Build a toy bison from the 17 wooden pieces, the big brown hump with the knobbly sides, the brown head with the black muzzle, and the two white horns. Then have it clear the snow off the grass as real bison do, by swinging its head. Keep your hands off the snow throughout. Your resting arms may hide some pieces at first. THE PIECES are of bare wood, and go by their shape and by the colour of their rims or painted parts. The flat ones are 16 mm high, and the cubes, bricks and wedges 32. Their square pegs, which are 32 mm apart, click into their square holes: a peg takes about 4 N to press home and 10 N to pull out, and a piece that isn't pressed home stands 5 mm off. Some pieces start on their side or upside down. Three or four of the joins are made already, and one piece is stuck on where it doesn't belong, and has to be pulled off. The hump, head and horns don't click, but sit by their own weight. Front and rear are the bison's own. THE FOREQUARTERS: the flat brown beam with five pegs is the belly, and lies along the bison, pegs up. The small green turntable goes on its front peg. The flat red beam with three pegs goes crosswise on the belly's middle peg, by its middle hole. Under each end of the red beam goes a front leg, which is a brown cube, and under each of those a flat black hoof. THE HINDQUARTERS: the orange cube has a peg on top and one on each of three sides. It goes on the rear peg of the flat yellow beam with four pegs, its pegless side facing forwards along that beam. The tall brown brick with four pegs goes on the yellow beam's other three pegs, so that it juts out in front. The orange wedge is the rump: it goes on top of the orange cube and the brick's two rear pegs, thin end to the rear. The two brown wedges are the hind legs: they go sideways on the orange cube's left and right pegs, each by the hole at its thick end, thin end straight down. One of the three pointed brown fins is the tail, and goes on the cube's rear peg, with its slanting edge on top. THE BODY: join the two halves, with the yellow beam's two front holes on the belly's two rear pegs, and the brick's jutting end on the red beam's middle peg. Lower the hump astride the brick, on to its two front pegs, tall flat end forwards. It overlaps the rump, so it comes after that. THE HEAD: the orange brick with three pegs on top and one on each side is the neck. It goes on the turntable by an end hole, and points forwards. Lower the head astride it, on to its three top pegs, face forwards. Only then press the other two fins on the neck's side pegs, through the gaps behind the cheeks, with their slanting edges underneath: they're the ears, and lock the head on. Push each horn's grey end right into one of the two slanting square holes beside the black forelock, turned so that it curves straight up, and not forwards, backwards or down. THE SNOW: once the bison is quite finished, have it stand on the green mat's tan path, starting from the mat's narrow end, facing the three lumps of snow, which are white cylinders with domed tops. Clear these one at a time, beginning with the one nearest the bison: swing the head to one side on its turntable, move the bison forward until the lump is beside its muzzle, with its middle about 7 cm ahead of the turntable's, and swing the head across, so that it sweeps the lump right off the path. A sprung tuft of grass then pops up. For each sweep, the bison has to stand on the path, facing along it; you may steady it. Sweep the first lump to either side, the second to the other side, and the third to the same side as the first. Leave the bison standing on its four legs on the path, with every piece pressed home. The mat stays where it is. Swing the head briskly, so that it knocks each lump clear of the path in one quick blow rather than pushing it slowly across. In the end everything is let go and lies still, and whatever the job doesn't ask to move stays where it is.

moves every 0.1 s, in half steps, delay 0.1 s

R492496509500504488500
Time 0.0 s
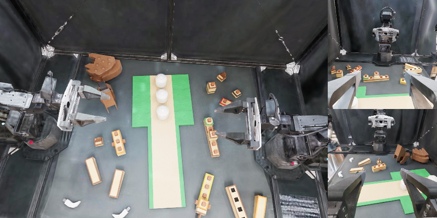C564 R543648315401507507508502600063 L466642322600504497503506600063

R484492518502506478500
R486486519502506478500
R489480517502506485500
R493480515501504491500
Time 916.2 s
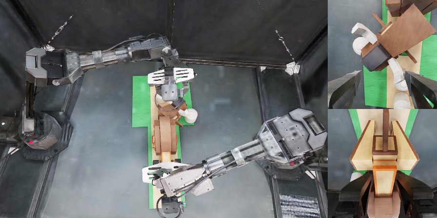C564 R506691291498591542400500496031 L517678348517598488598484508063

R501498513 L506472490
R501498513 L506478490
R501498513 L506484490
R501498513 L506488490
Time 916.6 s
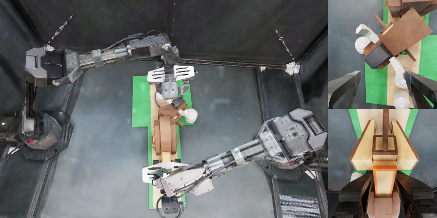C564 R506691291498591542400500496031 L517675348517598488598484508063

R501498513 L506490490
R501498513 L506492490
R501498513 L505492489
R500498512 L505492489
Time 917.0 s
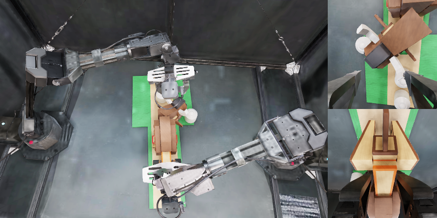C564 R506691291498591542400500496031 L517675348517598488598484508063

R501498510 L505492489
R501498510 L505492489
R501500510 L505492489
R501500510 L504492490
R501498510 L504492493
R500498507 L503492495
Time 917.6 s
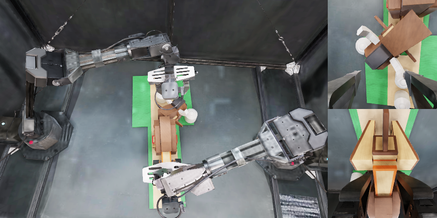C564 R506691291498591542400500495031 L517675347517598488598484507063

R500498507 L504494493
R499498509 L503492495
R500498507 L503492495
R500498507 L503492495
R500500507 L503492495
R500498507 L504492493
R500498507 L503494495
R500500507 L503492495
R500498507 L502494497
R500498507 L502494497
R500500507 L501494498
R500498504 L502494497
R499498506 L501494498
R499498506 L501494498
R500500504 L501494498
R501500506 L502494497
R499498506 L501494498
R499498506 L502496497
R499498506 L501494498
R500500507 L501494498
R500500504 L501496498
R499500509 L504480500499500497486
R499498513 L506464501499498497486
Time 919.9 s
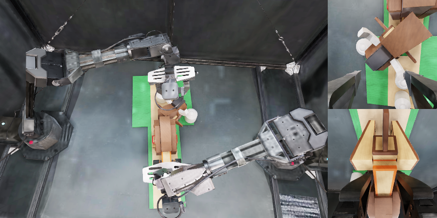C564 R506691291498591542400500495031 L517674347518598487598483507060

R498498518 L513462506499498497472
R497500524 L520468510499500497479
R498498529 L528480515499500494471
R498500534 L532484520499500494480
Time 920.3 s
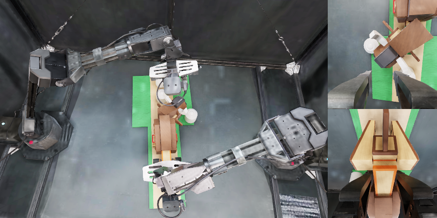C564 R506691292497591542400500495031 L520667347520597487598481507026

R496498537 L534492526497498493480
R496500540 L535496531497498493489
R497500543 L534504533499498494500
R497500543 L534508533499498494500
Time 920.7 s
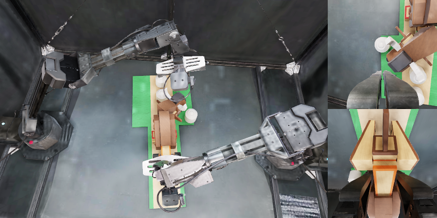C564 R506691296497591542400500495031 L526665349524596486597477507000

R497500543 L530518531499498494500
R497500543 L525524528499498494500
R499500532 L517520522
R498500529 L509518520
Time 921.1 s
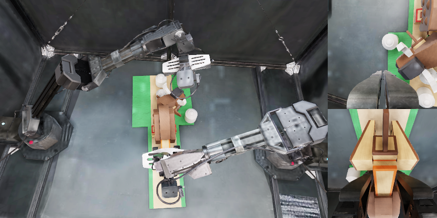C564 R505690302497591542400500495031 L532668352527595485596474508000

R497500527 L505520515
R499502528 L503522514
R497502527 L499524513
R498502522 L497516512
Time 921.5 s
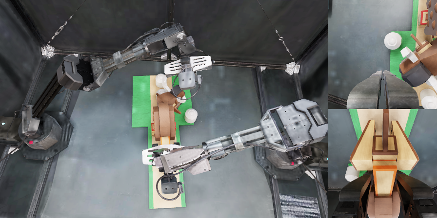C564 R505690304497591542400500495031 L533671353528595485596473508000

R500502523 L497504512
R499502525 L494496513
R497500527 L494496513
R499502525 L494496513
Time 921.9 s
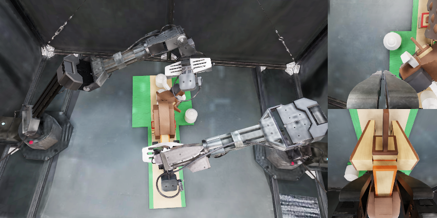C564 R505690306497591542400500495031 L533673353527595485596474508000

R500502519 L494494513
R498500515 L494494513
R498502511 L494496513
R498502511 L494492513
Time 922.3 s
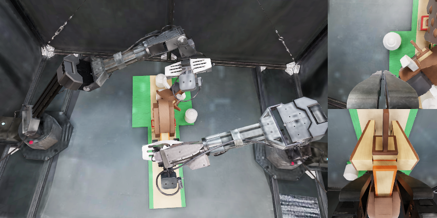C564 R505690307497591542400500495031 L533674353527595485596474508000

R500500512 L494492513
R500500512 L494492513
R498502511 L496492514
R498502511 L496492510
R500500512 L497492505
R500500512 L499492502
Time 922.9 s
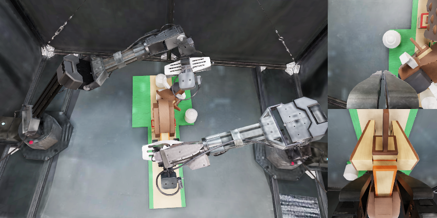C564 R505690307497591542400500495031 L533674354527595485596474508000

R498502511 L497492501
R500500512 L499490502
R500500512 L500490500
R498502511 L500488500
R498502511 L500490500
R500500512 L502490501
R500500512 L502490501
R500500512 L500490500
R500500512 L500492500
R500500512 L502488501
R499500509 L501490503
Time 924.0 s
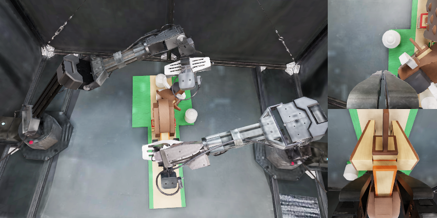C564 R505690308497591542400500495031 L533674354527595485596474508000

R499500506 L499490502
R500502500 L500490500
R498502496 L502492501
R499500494 L500492500
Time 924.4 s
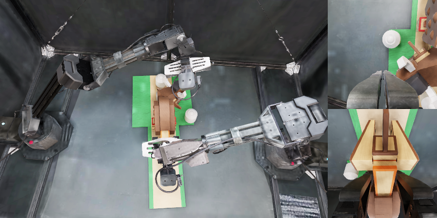C564 R505690310498591542400500496031 L533674354527595485596474508000

R499502494 L500490500
R499502494 L500492500
R499502494 L500492500
R499502494 L500492500
R499502494 L499492502
R499502494 L500492500
R499502497 L500490500
R499502497 L499490502
R499502494 L499490502
R499502497 L500492500
L499518506499500497500
R500500500 L497546512
L496558514
L495560511
L497532505
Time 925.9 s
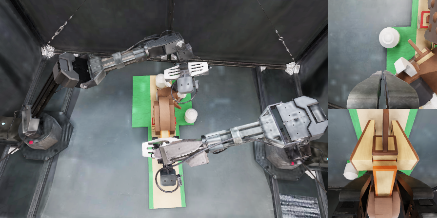C564 R505690310498591542400500496031 L533683356527595484596474508000

L499508502
L490490527502502497540
L482484555502502497540
L463484571501500498540
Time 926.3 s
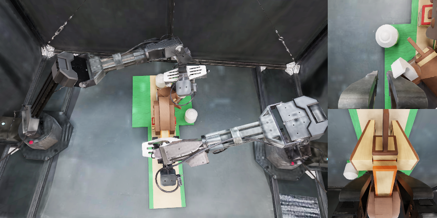C564 R505690310498591542400500496031 L532687357527595484596473507021

L448482576501498498531
L436484561500498500519
L432484549498498499507
L426486536
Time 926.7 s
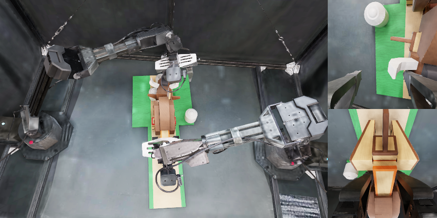C564 R505690310498591542400500496031 L523686369527595484596473507062

L419488525
L418488507
L418490489
L422496470
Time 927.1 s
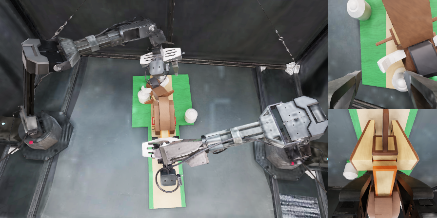C564 R505690310498591542400500496031 L509684372528595484596473508062

L427500462
L453500470
L472502480
L482504487
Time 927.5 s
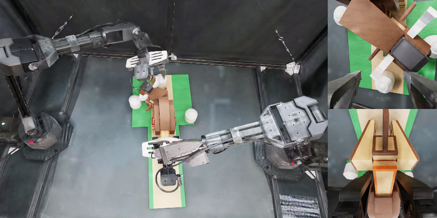C564 R505690310498591542400500496031 L499682368529594484596472508062

L490486489
L495470492
L498462496
L502460501
